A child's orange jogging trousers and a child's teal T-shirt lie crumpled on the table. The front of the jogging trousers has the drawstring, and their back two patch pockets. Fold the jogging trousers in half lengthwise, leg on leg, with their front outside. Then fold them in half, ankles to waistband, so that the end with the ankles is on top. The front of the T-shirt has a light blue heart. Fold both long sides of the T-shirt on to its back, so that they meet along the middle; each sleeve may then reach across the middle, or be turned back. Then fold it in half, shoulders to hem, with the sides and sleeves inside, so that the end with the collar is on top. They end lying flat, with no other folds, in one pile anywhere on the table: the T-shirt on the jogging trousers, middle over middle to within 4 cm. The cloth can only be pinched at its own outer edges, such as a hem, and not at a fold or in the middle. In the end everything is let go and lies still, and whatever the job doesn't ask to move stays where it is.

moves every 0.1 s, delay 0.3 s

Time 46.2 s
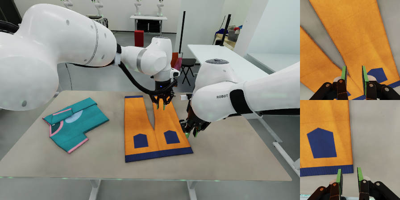C537 R552630353500600500598500518035e604507262 L521625398509599493596489476029e437533315

L520504529501488495500
L520504529501488495500
L519504527501489496500
L516504524501491496500
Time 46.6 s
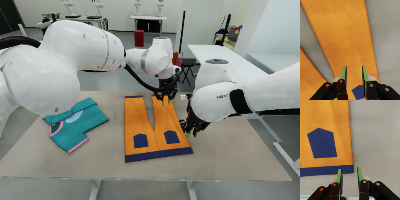C537 R551630353500600500598500518035e604507262 L529627409517598496598483493029e442542321

L513503518501493497500
L507501511501496498500
L506501509501496499500
L506501509501496499500
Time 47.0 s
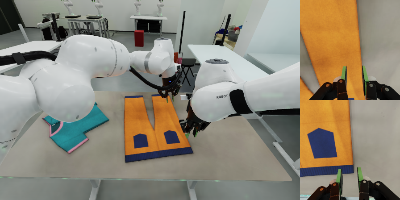C537 R551630353500600500598500518035e604507262 L536628418523597500597477506029e445550325

L507502511501496498500
L506503509500497499500
L505502508500497499500
L504501507500497499500
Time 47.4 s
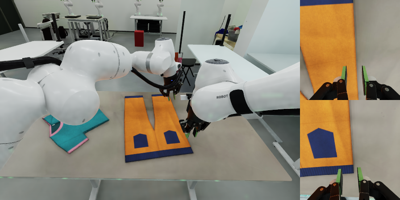C537 R551630353500600501598500518035e604507262 L538629421524597502596476511029e446554327

L504502507501497499500
L504501507
L503501505
L501502502
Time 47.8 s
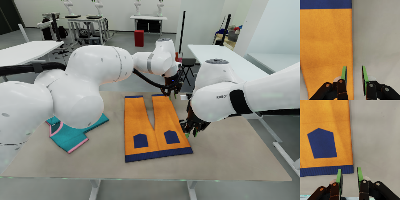C537 R551630353500600500598500518035e604507262 L539629424525597504596475515029e447558328

hold
hold
hold
R501512500 L500512501
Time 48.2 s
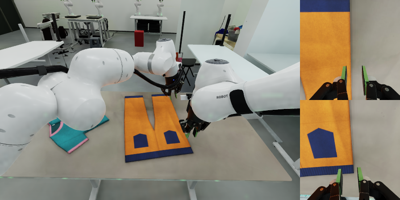C537 R551630353500600500598500518035e603507263 L540629425525597504595474516029e448560329

R502521500 L500521501500499499500
R501520501 L501520501
R500514502 L501514501
R500511501 L501510500
R501514501 L501513500
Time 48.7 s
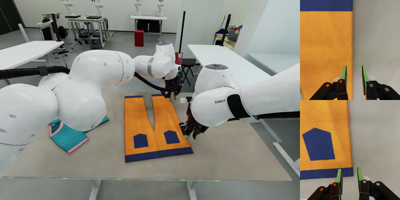C537 R552636353500600500598500518035e602507265 L540636425526597505595474517029e448561329

R500511501 L502511501
R500507501 L501507501
R500507500 L501506501
R500507501 L501507501
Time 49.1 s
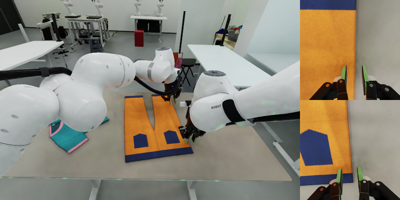C537 R552640353500600500598500518035e601507269 L540640425526597505595474517029e448562329

R500507502 L501507501
R500507501 L501506500
R500507501 L501506500
R500504501 L501505500
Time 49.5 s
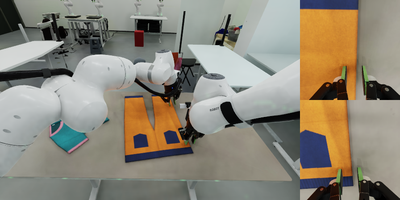C537 R552642353500600501598500518035e600507271 L540642425526597505595474517029e449563329

L500504500
R500501501500499500465 L500505499500500500471
R500501501500499500465 L500505499500500500471
R500501500499500500468 L501505499500500500474
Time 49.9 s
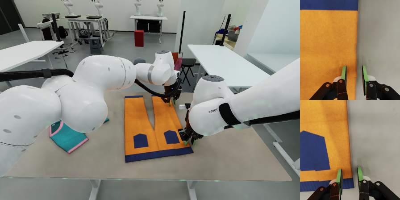C537 R552644353500600501598500518035e600507272 L540643425526596505595474517029e449563329

R501502499499500500478 L500505500500500500483
R498502498499500500487 L499504501500500500488
R498502498500500500488 L499504501500500500488
R498502499500500500488 L499504501500500500488
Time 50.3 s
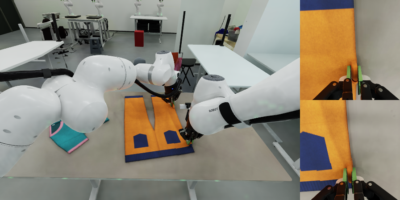C537 R553643354500600500598500518013e600507272 L541643425526596505595474517012e449563329

R498502499 L499504501
R498502499 L499504501
R498502499 L499504501
R498502499 L499503501
R499502499 L499503501
R499502499 L499504501
R499502499 L499504501
R498480499 L498484500
R497458499 L496464500
R490441497 L490448498500500499490
R486444495 L484449497500500498490
R476455495 L476460495500500496490
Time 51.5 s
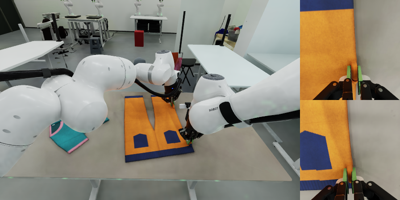C537 R552637354500600501598500518013e601507268 L540637425526596505595473517011e447559328

R471458495 L472464494501500493490
R468464493 L468469493501500493490
R471471493 L468476492501501493490
R472479495 L471485492501501494490
